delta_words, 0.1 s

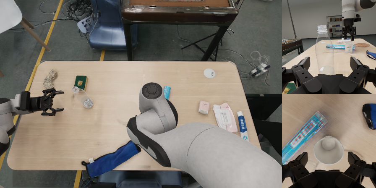R 35 784 213, -1 100 0, -86 -1 -51, 85. L -414 744 290, 99 3 16, 16 8 -98, 85. Camera 891, 0 91 40, 100 0 0

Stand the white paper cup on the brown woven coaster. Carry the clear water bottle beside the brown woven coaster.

R right 0 tipaway 0 L left 7 down 8 away 9 tipnear 4 tipright 2 open 1
